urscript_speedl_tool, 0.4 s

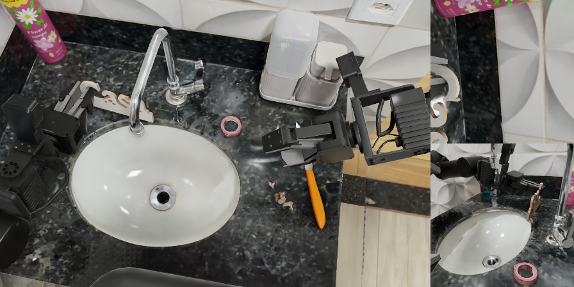R 93 602 218, -89 44 -8, 44 90 6, 88. L -254 665 364, 27 25 93, 96 2 -29, 16. Camera 753, 0 93 36, 100 0 0

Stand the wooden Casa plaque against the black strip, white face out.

speedl(in_tool([-0.002, 0.000, 0.001, 0.00, 0.00, 0.00]), a=5) # right
rq_move(44) # right
speedl(in_tool([0.010, -0.052, 0.133, 0.14, -0.23, -0.09]), a=5) # left
rq_move(250) # left
